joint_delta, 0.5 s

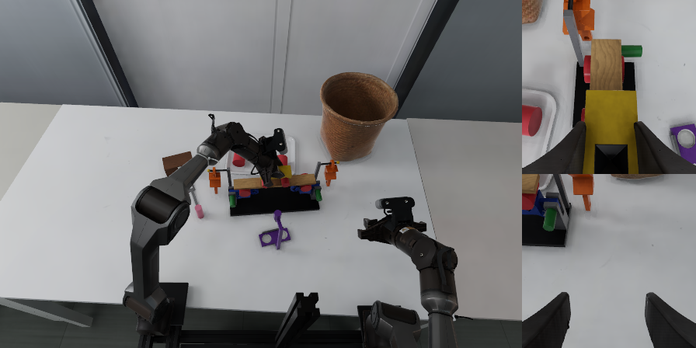R joints -8 44 -33 23 46 -33, 226 -277 199, 66 13 -74, 19 -98 0, 57. L joints -27 112 -97 -39 60 68, 384 -13 182, 9 -63 -77, -99 -14 0, 36. Camera -141 24 937, 56 2 -83, 6 -100 2

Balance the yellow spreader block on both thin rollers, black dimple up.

L502511534473461537464
